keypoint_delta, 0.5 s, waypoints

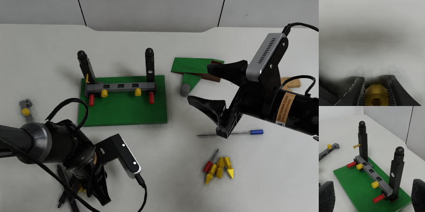R 83 465 289, -83 28 48, 50 -1 86, 69. L -149 685 176, -2 100 2, 53 2 -85, 19. Camera 700, 0 89 47, 100 0 0

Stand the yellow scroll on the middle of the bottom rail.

R500500500498500496502500504 L519495488494501509506501490
